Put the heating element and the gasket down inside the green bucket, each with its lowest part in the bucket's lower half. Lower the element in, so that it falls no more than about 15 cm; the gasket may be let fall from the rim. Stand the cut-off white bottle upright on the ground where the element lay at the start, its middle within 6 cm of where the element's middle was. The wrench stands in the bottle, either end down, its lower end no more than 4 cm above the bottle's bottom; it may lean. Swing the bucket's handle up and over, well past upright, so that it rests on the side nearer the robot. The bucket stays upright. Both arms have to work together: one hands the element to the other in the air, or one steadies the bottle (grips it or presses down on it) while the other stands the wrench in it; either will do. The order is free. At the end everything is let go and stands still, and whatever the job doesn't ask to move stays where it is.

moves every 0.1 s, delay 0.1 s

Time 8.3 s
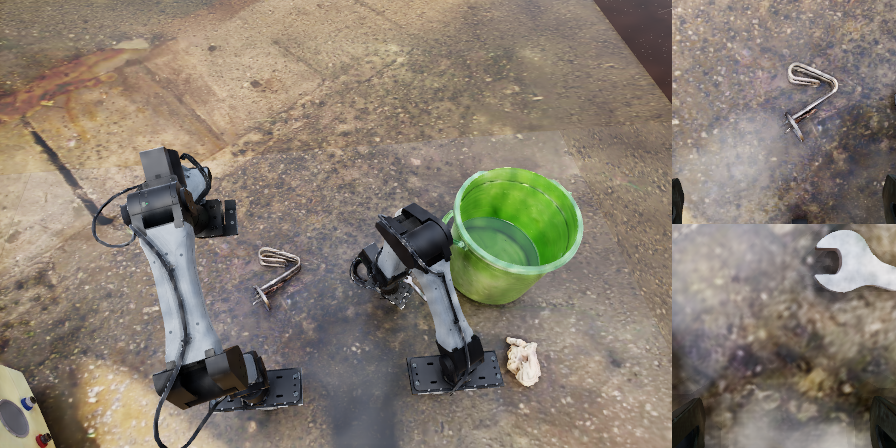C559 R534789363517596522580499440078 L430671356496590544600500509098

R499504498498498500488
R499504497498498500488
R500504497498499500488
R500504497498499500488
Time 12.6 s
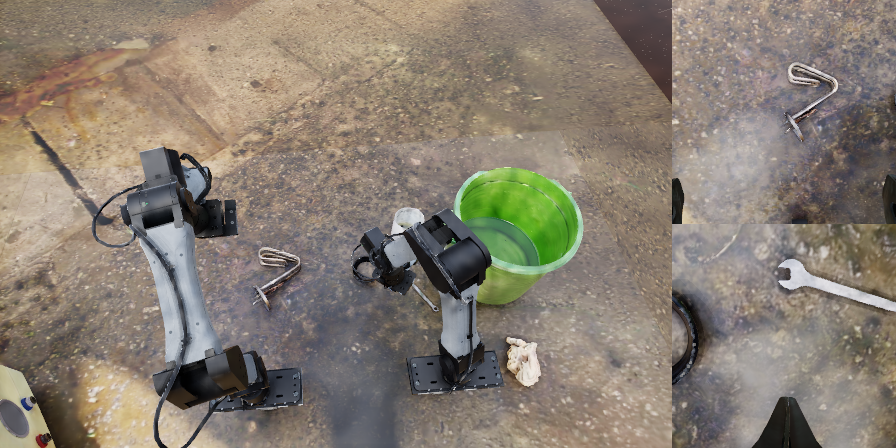C559 R535766362519596518580495441000 L430671356496590544600500509098

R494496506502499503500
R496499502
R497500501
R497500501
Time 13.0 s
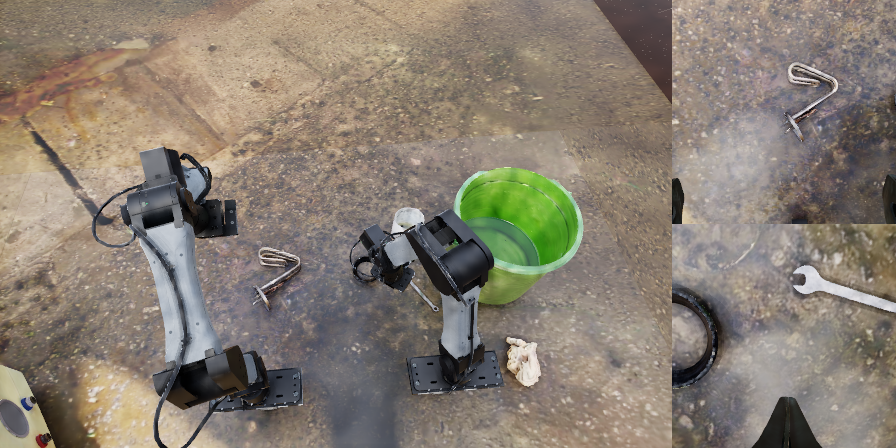C559 R534765363517597520581497441000 L430671356496590544600500509098

R497499501
R497499501
R497500501
R497499501
R497499501
R497500501
R497500501
R497499501
R494502502500495501540
R491504503500490501540
R485508505500483501540
R481512506500478501540
R476517506500473501540
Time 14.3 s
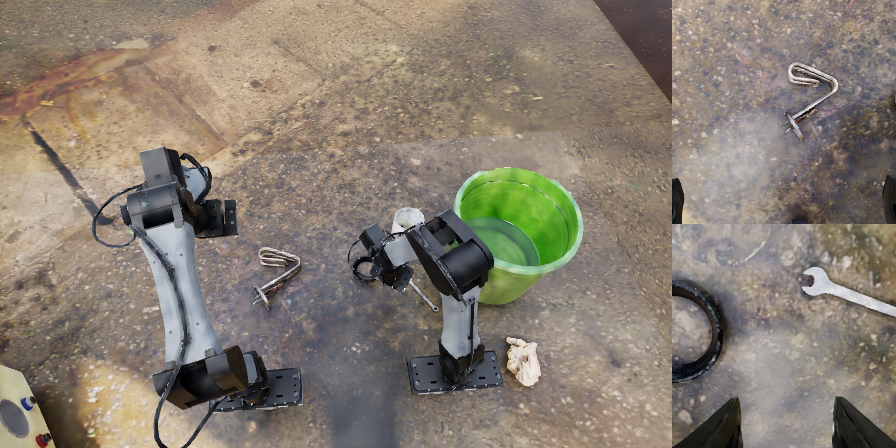C559 R533766364516597521585498448054 L430671356496590544600500509098

R475520505499471500534
R474520506499470501517
R473519507500469501508
R474520507500470501500
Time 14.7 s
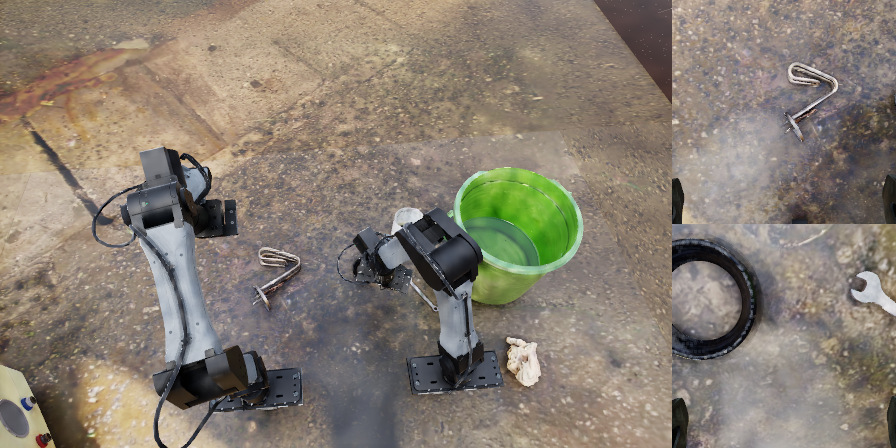C559 R528770365510597523596497471097 L430671356496590544600500509098

R475522507500470501500
R478530507500475501500
R481536506500479501500
R486541506500485502500
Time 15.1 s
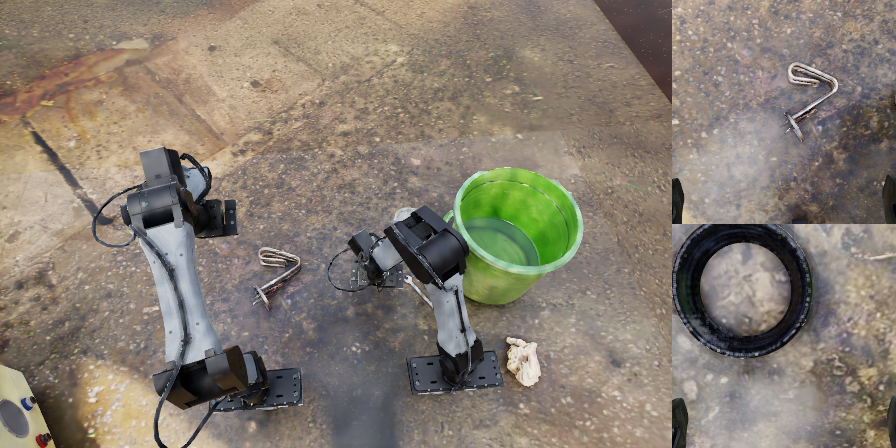C559 R522778367503597524600497498097 L430671356496590544600500509098

R489541507501490502500
R490531513501494503500
R491521519502497503500
R492511523502498503500
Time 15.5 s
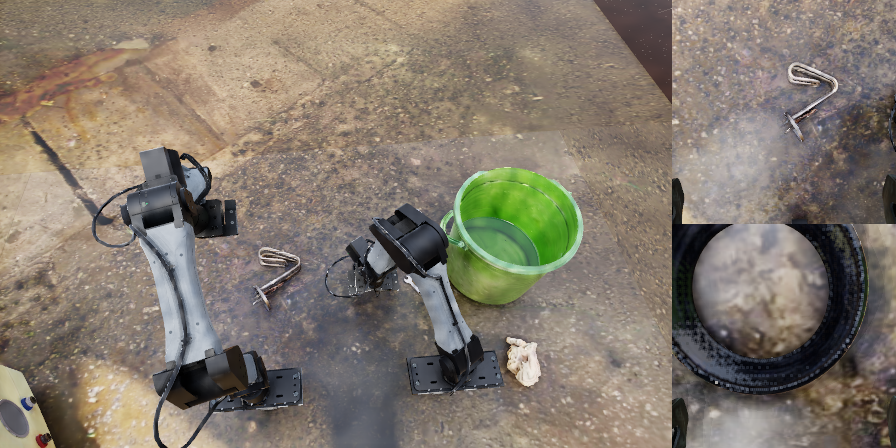C559 R519788370501597524600497506097 L430671356496590544600500509098

R496508522
R500508511
R502510505497499500500
R503512501496498499500
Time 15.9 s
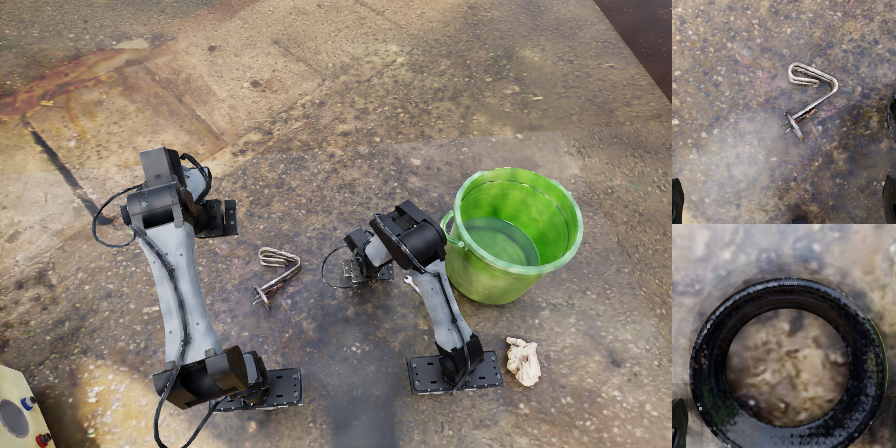C559 R517787378499596528600500506097 L430671356496590544600500509098

R503512502496499499500
R504512500496499499500
R504512499496499499500
R504512499496499499500
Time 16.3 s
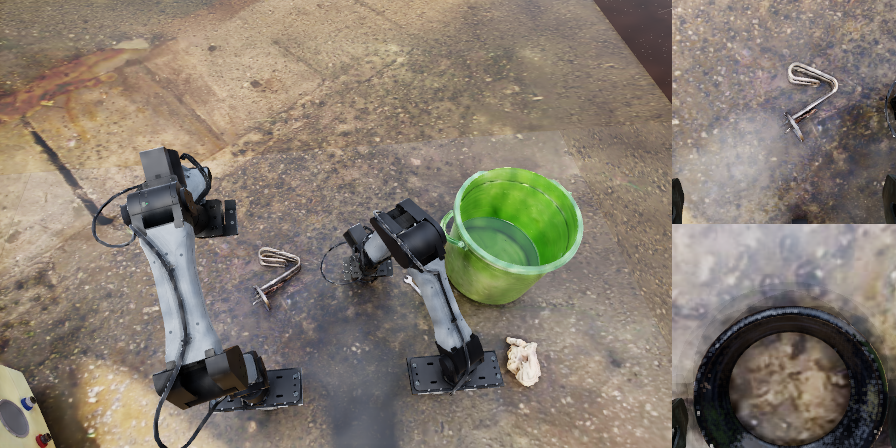C559 R517787381499596528600499507097 L430671356496590544600500509098

R504512501496499499500
R503512500496499500500
R503512497496499500500
R504512494496499500500
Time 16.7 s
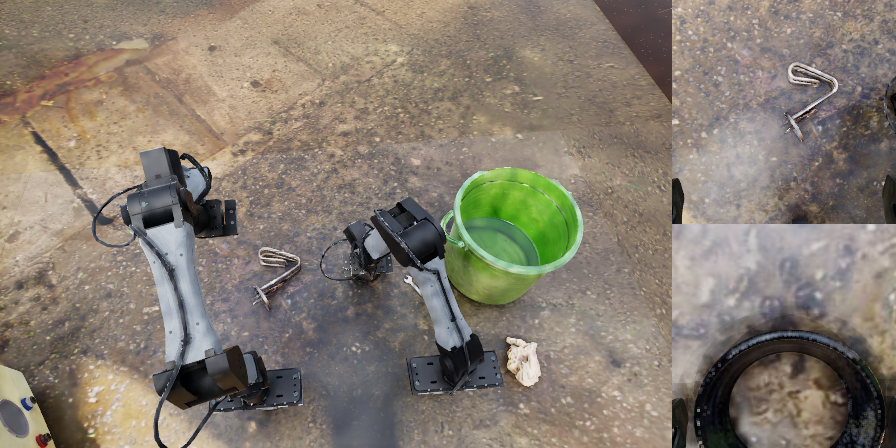C559 R517787383499596528600499507097 L430671356496590544600500509098

R504512492496499499500
R503512493496500500500
R503512493496500500500
R503512494497500500500
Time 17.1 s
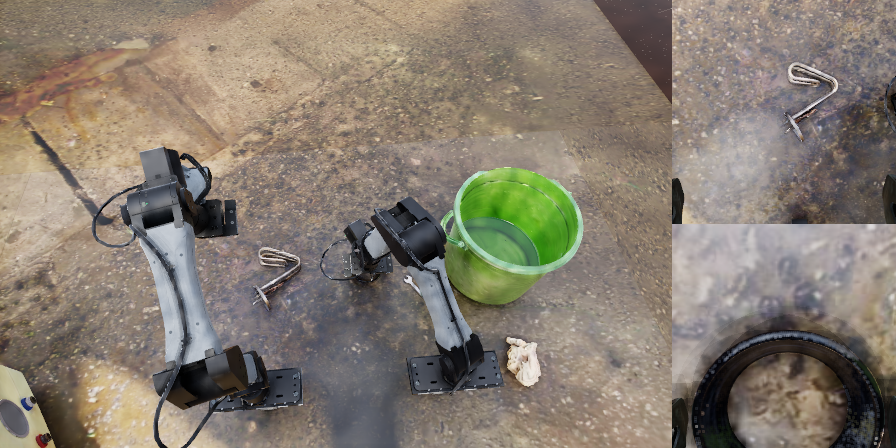C559 R517787383499596527600499507097 L430671356496590544600500509098

R503511494497500500500
R503511494497500500500
R503511494497500500500
R503511494497500500500
R503511494497500500500
R503510495
R501506497
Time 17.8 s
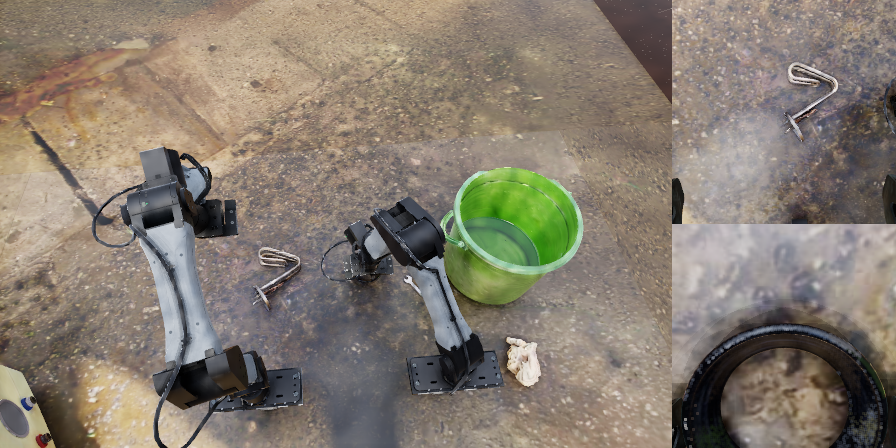C559 R517789382499597525600499507097 L430671356496590544600500509098

R500503499
R500502499
R500502499
R500502499
R500502499
R500502499
R500502499
R500502499
R500502499
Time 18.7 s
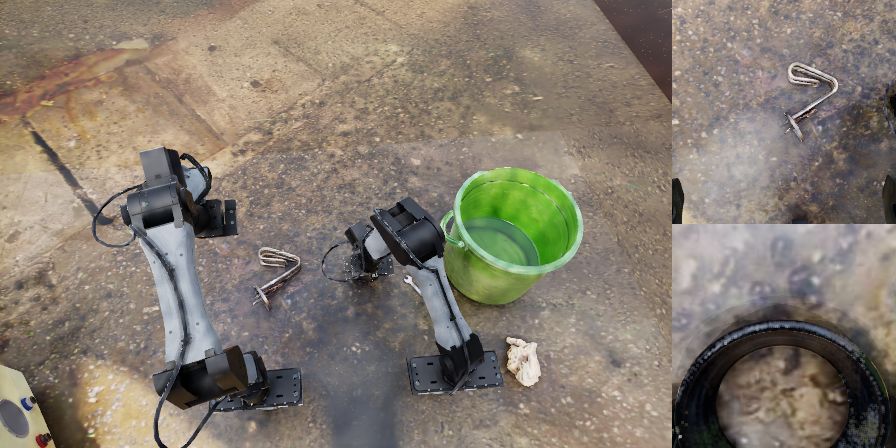C559 R518789381499597525600499507097 L430671356496590544600500509098

R500502499
R500504499
R500506498
R500506498499500499494
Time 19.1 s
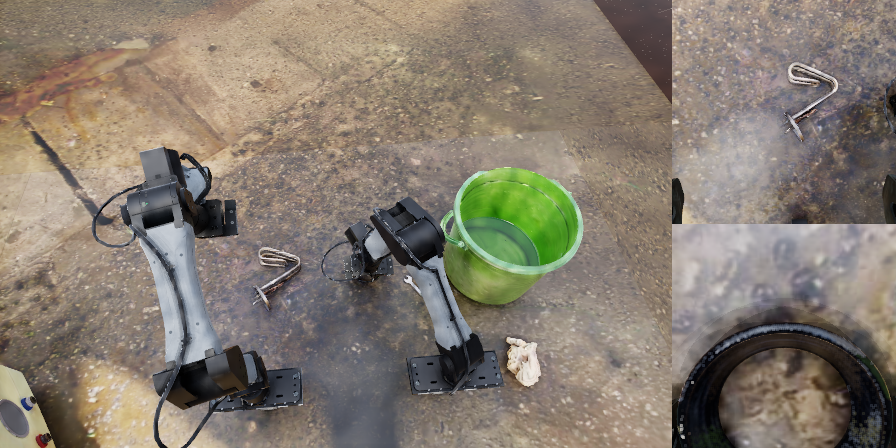C559 R517789382498597525600500507097 L430671356496590544600500509098

R501505498499500499494
R501505497499500499488
R502505495499500499488
R502505494498500499488
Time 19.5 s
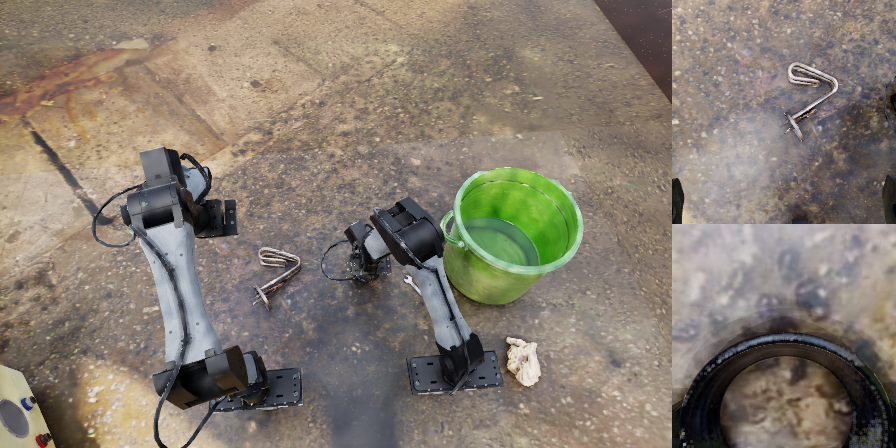C559 R517789383498597526600500507088 L430671356496590544600500509098

R502505494498500499488
R502505494498500499494
R502505494498500499494
R502505494498500499494
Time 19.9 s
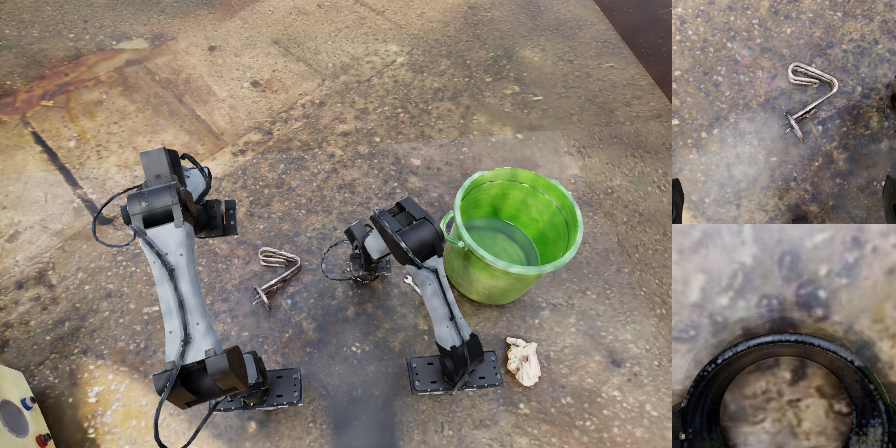C559 R517789383498597526600500507088 L430671356496590544600500509098

R502504494498500499504
R502504494
R502504494
R502504494
R502504494
R502504494
R502494495
R502484494
R503466494
R502448495
R500436500
R496432507503500501500
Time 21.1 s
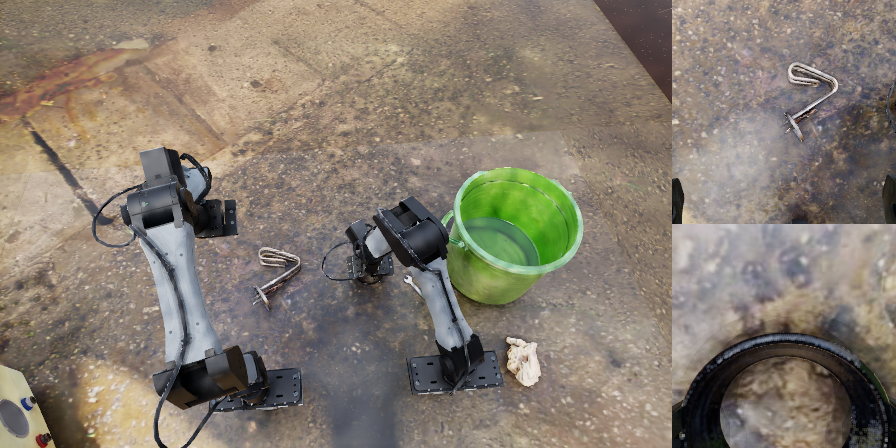C559 R519784380500598522600498507088 L430671356496590544600500509098

R498443504
R500454500
R500467501
R498473504
